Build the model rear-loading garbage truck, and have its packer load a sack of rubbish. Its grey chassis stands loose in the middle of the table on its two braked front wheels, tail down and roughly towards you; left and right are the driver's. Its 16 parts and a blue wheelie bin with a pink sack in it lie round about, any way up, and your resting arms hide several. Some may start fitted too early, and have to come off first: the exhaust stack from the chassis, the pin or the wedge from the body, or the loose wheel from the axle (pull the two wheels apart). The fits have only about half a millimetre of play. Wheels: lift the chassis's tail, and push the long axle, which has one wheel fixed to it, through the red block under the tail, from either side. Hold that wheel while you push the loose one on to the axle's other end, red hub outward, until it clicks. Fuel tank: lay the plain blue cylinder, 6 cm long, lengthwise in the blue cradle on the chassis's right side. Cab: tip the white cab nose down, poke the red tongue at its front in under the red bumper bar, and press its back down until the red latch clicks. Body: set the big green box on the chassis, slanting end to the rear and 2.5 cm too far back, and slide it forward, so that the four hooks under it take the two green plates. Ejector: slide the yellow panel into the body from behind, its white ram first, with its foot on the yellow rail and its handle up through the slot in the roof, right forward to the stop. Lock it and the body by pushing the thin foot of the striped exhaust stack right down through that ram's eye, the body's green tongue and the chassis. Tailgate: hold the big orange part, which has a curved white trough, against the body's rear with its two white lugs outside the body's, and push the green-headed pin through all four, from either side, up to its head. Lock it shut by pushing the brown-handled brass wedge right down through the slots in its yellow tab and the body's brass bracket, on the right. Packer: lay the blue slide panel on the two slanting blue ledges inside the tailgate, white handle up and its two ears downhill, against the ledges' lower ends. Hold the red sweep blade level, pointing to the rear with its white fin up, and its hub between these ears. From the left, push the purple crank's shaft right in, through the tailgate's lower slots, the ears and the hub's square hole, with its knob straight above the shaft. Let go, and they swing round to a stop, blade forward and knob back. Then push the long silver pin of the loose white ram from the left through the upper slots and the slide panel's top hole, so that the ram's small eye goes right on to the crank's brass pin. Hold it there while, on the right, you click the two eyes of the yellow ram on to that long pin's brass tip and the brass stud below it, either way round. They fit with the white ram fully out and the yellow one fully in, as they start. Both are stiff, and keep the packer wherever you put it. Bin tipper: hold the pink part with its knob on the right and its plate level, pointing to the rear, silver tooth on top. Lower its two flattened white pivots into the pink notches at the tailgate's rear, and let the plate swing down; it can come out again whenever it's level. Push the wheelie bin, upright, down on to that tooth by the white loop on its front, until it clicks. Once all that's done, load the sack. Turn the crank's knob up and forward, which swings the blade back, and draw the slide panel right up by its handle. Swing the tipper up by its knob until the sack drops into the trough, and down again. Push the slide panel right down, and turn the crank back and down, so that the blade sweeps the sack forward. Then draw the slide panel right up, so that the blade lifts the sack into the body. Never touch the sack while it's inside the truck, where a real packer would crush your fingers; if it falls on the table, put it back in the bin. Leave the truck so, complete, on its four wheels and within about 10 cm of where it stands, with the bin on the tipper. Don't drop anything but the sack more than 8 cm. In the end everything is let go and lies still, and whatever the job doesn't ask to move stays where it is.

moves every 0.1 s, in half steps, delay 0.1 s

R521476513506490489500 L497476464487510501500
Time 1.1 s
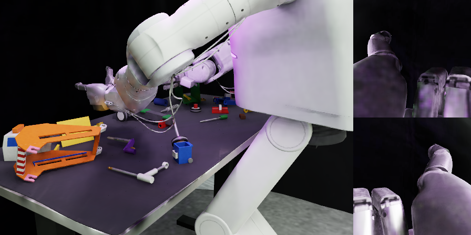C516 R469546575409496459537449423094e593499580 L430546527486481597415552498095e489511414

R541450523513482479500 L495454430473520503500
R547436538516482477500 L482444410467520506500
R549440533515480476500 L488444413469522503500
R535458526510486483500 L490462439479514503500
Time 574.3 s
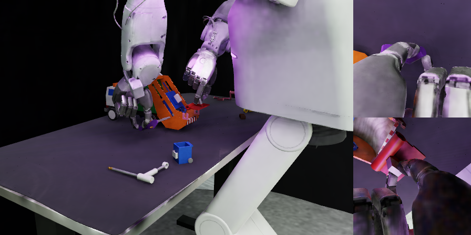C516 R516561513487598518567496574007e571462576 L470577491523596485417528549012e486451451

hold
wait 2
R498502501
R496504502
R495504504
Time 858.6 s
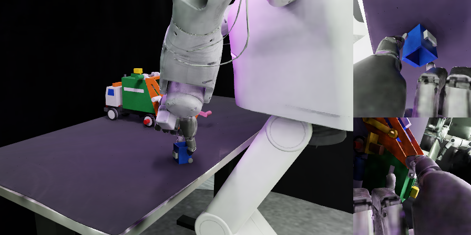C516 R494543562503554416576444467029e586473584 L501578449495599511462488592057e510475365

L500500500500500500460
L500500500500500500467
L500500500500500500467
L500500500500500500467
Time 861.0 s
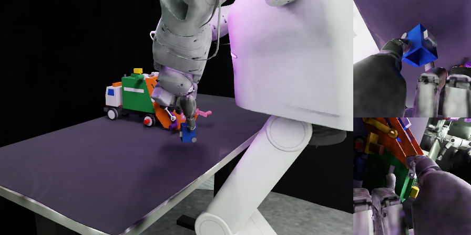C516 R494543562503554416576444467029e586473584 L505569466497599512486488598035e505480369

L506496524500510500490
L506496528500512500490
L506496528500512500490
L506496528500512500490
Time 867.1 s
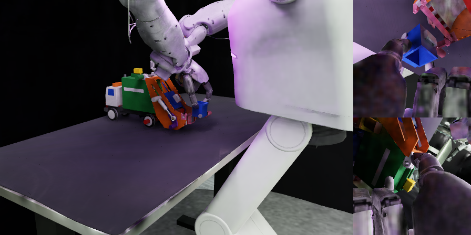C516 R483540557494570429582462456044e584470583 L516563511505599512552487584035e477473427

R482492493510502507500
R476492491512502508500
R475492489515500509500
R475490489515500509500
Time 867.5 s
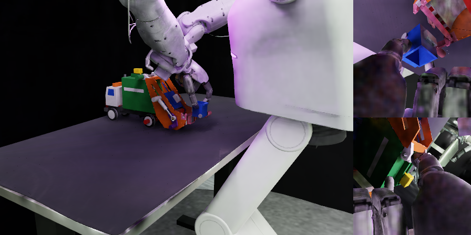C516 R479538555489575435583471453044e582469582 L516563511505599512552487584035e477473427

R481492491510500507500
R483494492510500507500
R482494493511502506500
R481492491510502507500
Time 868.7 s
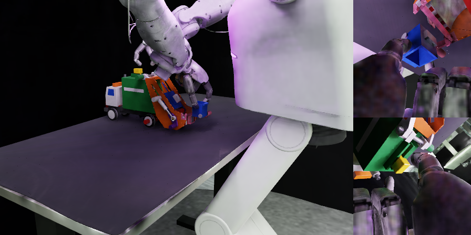C516 R469535551479584450585490448044e577466579 L516563511505599512552487584035e477473427

R492496497504500505500
R492496497
R494498496503500503500
R494498496
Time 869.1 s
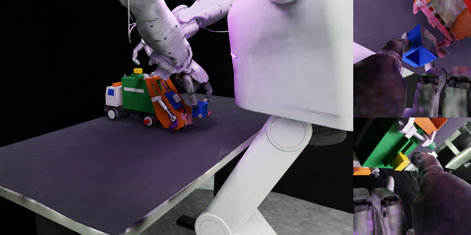C516 R468534550477585452585493447044e576466579 L516563511505599512552487584035e477473427

R495498498505500502500
R493498499
R492498497503500503500
R495498498
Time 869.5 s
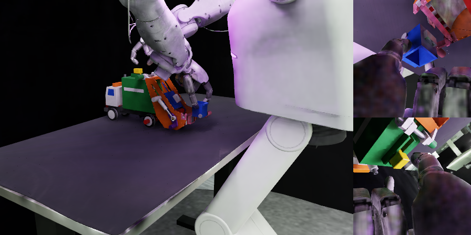C516 R466534550475586454585496447044e575465578 L516563511505599512552487584035e477473427

R495498498503500503500
R492498497505500502500
R494496496
R496498500503502501500
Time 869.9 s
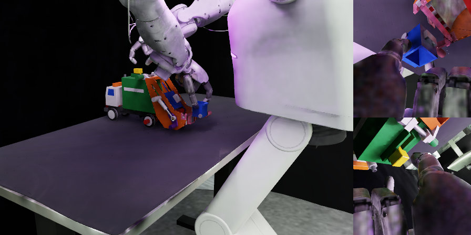C516 R465533549474586456585499447044e574465578 L516563511505599512552487584035e477473427

R498500501
hold
hold
hold
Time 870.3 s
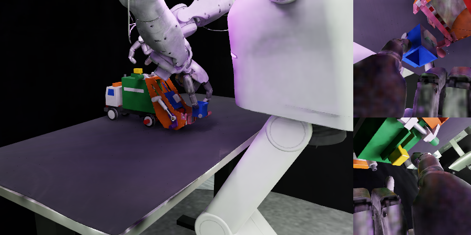C516 R465533549474587457585499447044e574465578 L516563511505599512552487584035e477473427

R499502498
R498504496
R497506497
R497506497
R498504496
R498506496
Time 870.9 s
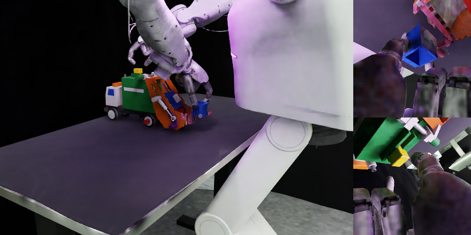C516 R464534548474587457585499447044e573465577 L516563511505599512552487584035e477473427

R498506496
R498506496
R498506496
R498506496
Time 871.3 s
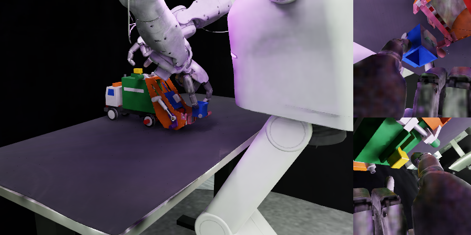C516 R464535548474587457585499447044e573466577 L516563511505599512552487584035e477473427

R498506496
R497506497
R497508499
R498508496
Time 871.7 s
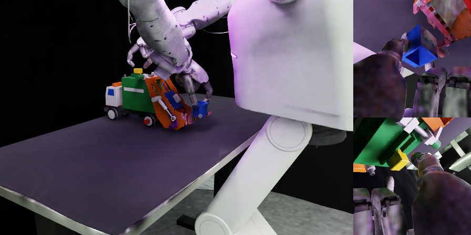C516 R464536547474587457584499446044e572467577 L516563511505599512552487584035e477473427

R498506496
R498504496
R498506496
R498508496
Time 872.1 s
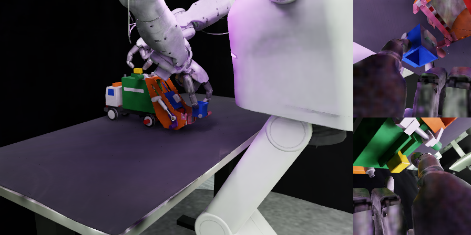C516 R463537546474587457585499447044e571467576 L516563511505599512552487584035e477473427

R499508498
R499506498
R498504496
R498506496
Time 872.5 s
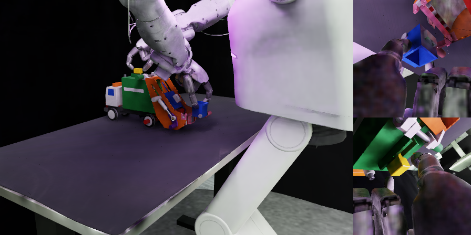C516 R463539546474587457585499447044e571468576 L516563511505599512552487584035e477473427

R497508497
R497508497
R499504498
hold
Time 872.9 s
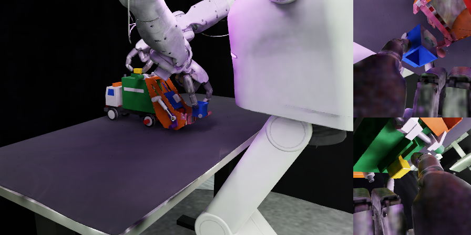C516 R463540545474587457584499446044e570468576 L516563511505599512552487584035e477473427

hold
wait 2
R499502498500500500460
R499502498500500500460
R500500500500500500479
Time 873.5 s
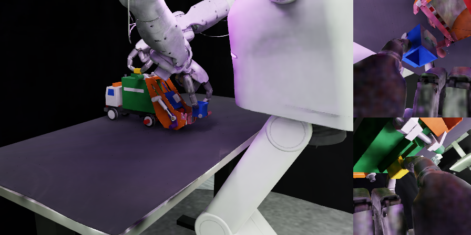C516 R462540545473587457584500446023e570469576 L516563511505599512552487584035e477473427

R502500499500500500479
R500500500500500500479
hold
hold
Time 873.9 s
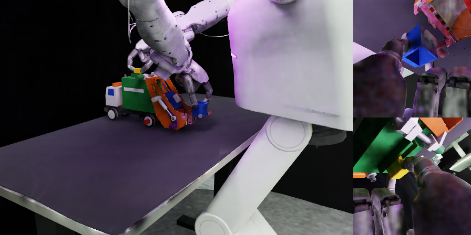C516 R462540545473587457584500446023e570469576 L516563511505599512552487584035e477473427

hold
hold
L499504503
L499506503
L499508503
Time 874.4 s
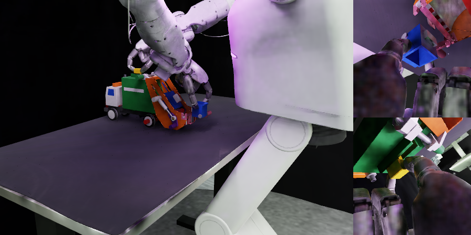C516 R462540545473587457584500446023e570469576 L516564511505599512552487584035e477473427

L498506501
L498506501e500490511
L498506501e502488514
L499506503500498500490
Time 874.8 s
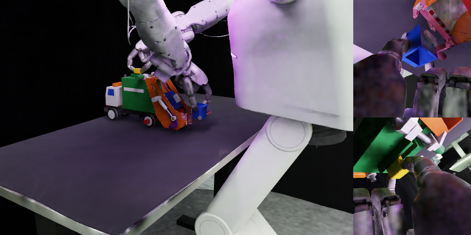C516 R462540545473587457584500446023e570469576 L516565511505599512552487584035e477473429

L499506503
L499506503
L499506503
L499508503
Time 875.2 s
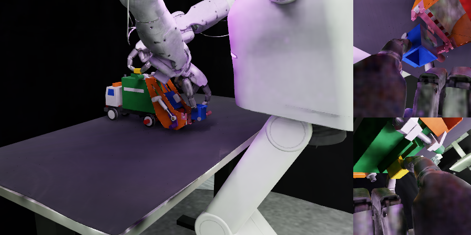C516 R462540545473587457584500446023e570469576 L515566512505599512552487585035e478473430

L498506501
hold
Le501492506
Le501492508
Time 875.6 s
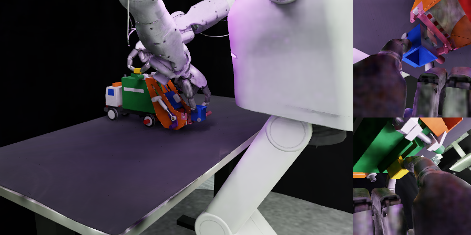C516 R462540545473587457584500446023e570469576 L515567512505599512551487585035e478473430

hold
hold
hold
L498502501
L497502503
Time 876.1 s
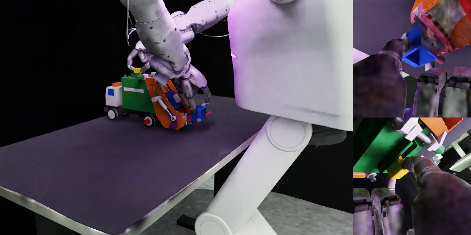C516 R462540545473587457584500446023e570469576 L515567512505599512552487585035e478473431

L499504503
L500506500
L500506500
L500506500
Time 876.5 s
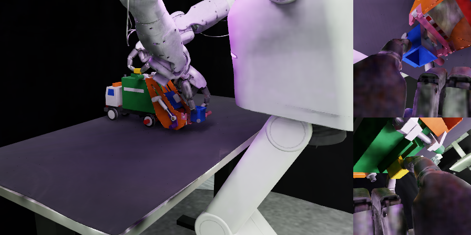C516 R462540545473587457584500446023e570469576 L515568513505599512551487585035e478473432

L500508500
L500508500
L500504500
Le501492508
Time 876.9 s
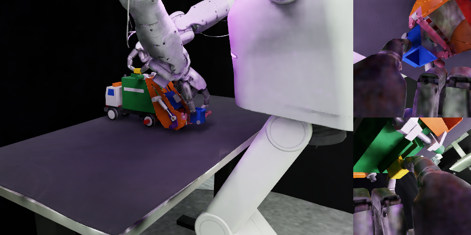C516 R462540545473587457584500446023e570469576 L515569513505599512551487585035e478474432

Le501492508
hold
hold
hold
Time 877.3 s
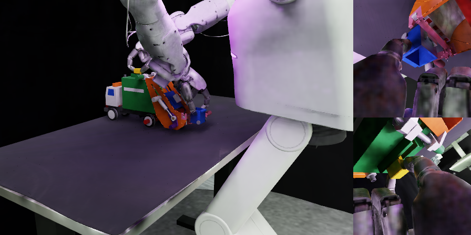C516 R462540545473587457584500446023e570469576 L515569513505599512552487585035e478473433

L500504500
L500506500
L500506500
L500506500
L500506500
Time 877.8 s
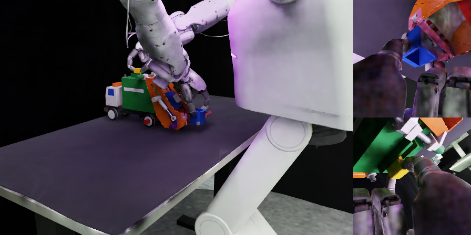C516 R462540545473587457584500446023e570469576 L515570513505599512551487585035e478474433

L500506500
L500506500
L500508500
L500506500
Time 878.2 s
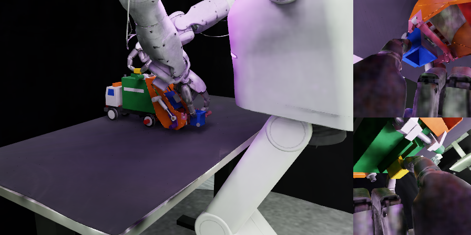C516 R462540545473587457584500446023e570469576 L515572513505599512551487585035e478474434

L500506500e500492511
L500506500e501492513
L500504500
L500506500
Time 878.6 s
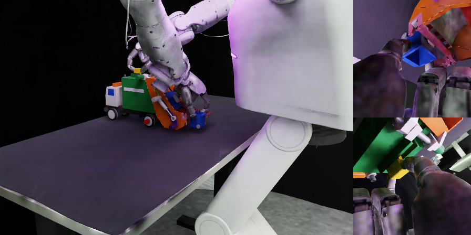C516 R462540545473587457584500446023e570469576 L514573513505599512552487585035e478474435

L500508500
L500506500
hold
L500500500
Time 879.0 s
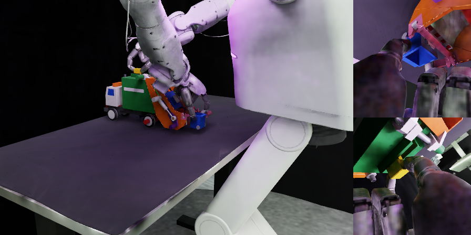C516 R462540545473587457585500447023e570469576 L515574513505599512552487585035e478474436

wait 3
L500500500500500500514
L500500500500500500511
L500500500500500500511
hold
hold
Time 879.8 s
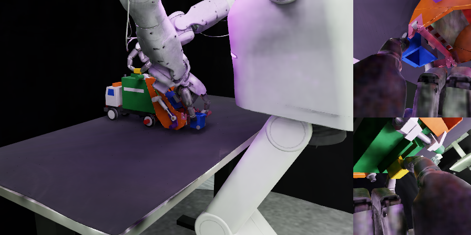C516 R462540545473587457584500446023e570469576 L515574513505599512552487585041e478473435

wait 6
L499488498
L498476496
L496458495
L495446493
L497466497
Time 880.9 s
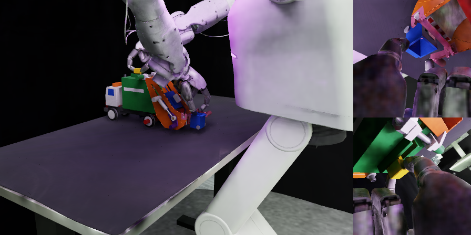C516 R462540545473587457584500446023e570469576 L514565512505599512552487585041e478470433

L498492501
L500500500
hold
L499454494500500500494
L497408488500500500494
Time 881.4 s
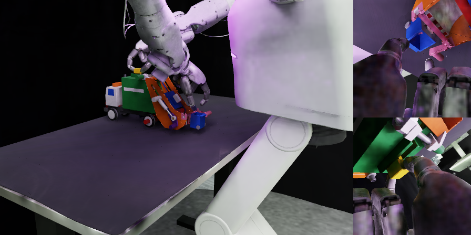C516 R462540545473587457584500446023e570469576 L515561511505599512552487585040e478467430

L490430493499486492500
L494468496497474484500
L490488493496470482500
L482496493496468480500
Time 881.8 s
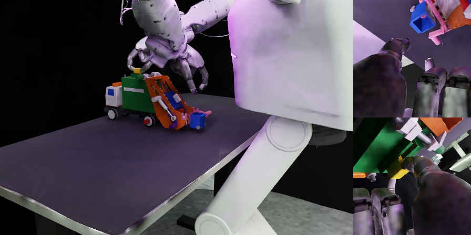C516 R462540545473587457584500446023e570469576 L513551510513598511537484592038e479463421

L477500488496470482500
L475502487497472484500
L481502491499482487500
L481502491497482488500
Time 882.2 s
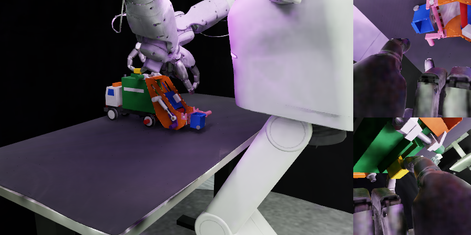C516 R462540545473587457584500446023e570469576 L508551508523597513517483597038e479465414

L477500488497476484500
L480500489497480488500
L481500491497480488500
L477500488497476484500
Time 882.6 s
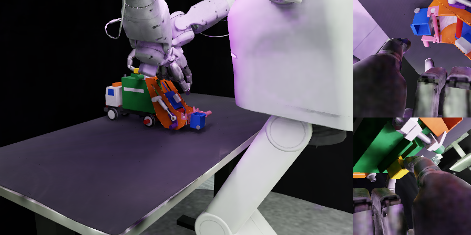C516 R462540545473587457584500446023e570469576 L504550506530594515499485599038e480467409

L482502488497482488500
L481502491497480488500
L478500490497474484500
L483502490497480488500
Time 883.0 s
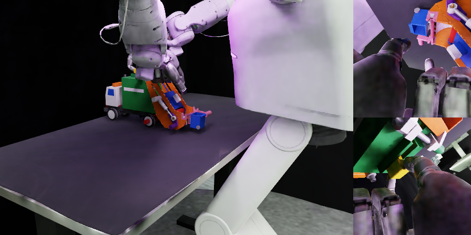C516 R462540545473587457584500446023e570469576 L500550503538591519481488597038e481469405

L480502489497482488500
L477500488497476484500
L483502490499480487500
L483502490497482488500
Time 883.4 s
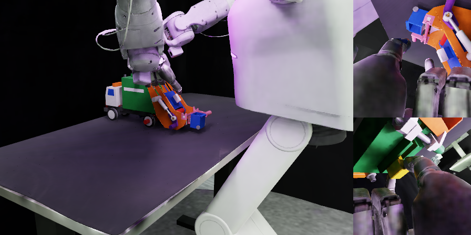C516 R462540545473587457584500446023e570469576 L496551501543587523466492594038e482470400

L477500488497476484500
L480500489497480488500
L480502489497482488500
L477500488497476484500
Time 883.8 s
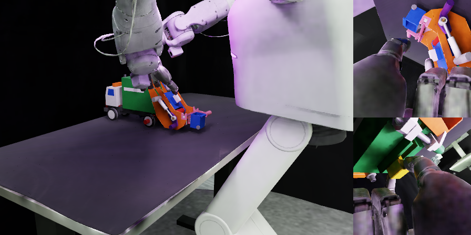C516 R462540545473587457584500446023e570469576 L492551499548583528452498588038e484472396

L483500490497480488500
L483502490497482488500
L477502488497476484500
L481502491497480488500
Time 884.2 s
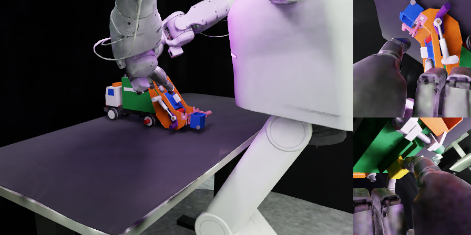C516 R462540545473587457584500446023e570469576 L487551497551578535438506578038e485473393

L483506492497480488500
L480510489497476484500
L485508491499482487500
L489514494499486492500
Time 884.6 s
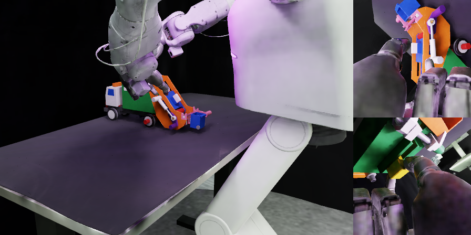C516 R462540545473587457584500446023e570469576 L484552495553574541428514568038e487474390

L489522494498482490500
L489526494497482488500
L491520495498486490500
L500520500499492494500
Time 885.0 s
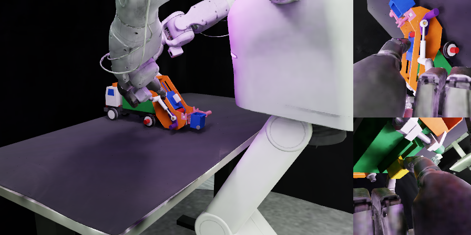C516 R462540545473587457584500446023e570469576 L482557494553571546422520559038e486476390

L503526503498494496500
L503528503498494496500
L503528503498494496500
L504528505500494496500
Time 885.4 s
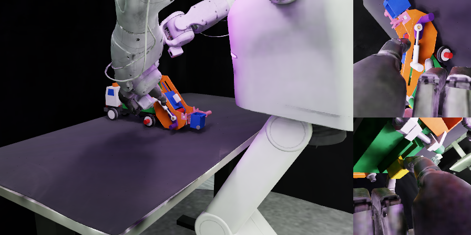C516 R462540545473587457584500446023e570469576 L482561495553570548420523555038e485478392

L504528505500494496500
L505528502498494496500
L503522503
L507516506
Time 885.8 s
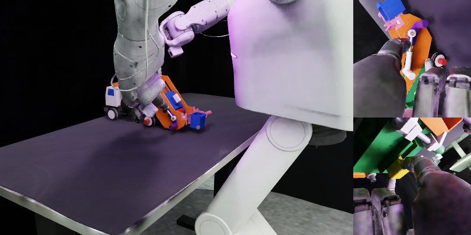C516 R462540545473587457584500446023e570469576 L483568495553569550418525552038e484480396

L510514509
L510514509499498498500
L509512509
L508512508
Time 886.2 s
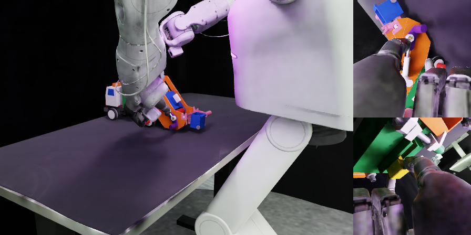C516 R462540545473587457584500446023e570469576 L485570497553568550418526551038e483482398

L507510506
L505508507
L505508507
L506508504
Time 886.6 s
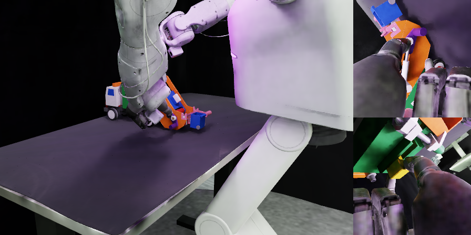C516 R462540545473587457584500446023e570469576 L486572499553568550418526551038e482483400

L504508505
L504506505
L503506503
L503506503
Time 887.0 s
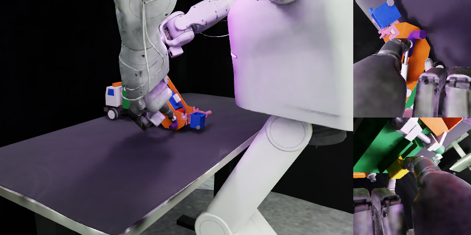C516 R462540545473587457584500446023e570469576 L487574499553568550418526551037e482484401

L504506505
L504504505
L503504503
L503506503
